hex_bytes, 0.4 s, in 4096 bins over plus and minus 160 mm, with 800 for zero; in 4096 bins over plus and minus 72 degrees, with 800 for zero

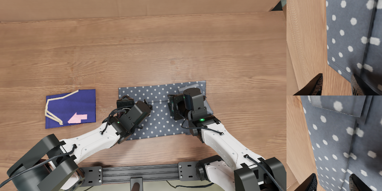R 118 779 227, -40 73 56, 9 64 -77, 35. L -70 777 223, -7 68 73, 4 74 -68, 35. Camera 828, 0 95 30, 100 0 0

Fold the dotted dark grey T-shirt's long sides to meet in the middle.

7AF8A85266F77FA85B9257C08A84D96CE85280792C
